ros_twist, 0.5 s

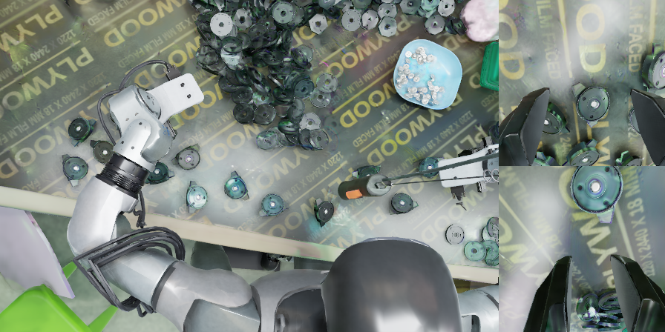R 256 -345 72, 9 -12 -99, 96 28 5, 27. L 277 247 73, 13 -20 -97, -82 -57 1, 64. Camera 130 207 874, 10 -15 -98, 9 -98 16

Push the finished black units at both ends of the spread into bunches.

right_twist: {linear: {x: 0.007, y: -0.005, z: -0.010}, angular: {x: -0.08, y: 0.03, z: 0.09}}
right_gripper: {position: 0.027}
left_twist: {linear: {x: 0.010, y: -0.002, z: -0.009}, angular: {x: 0.04, y: 0.03, z: -0.03}}
left_gripper: {position: 0.063}
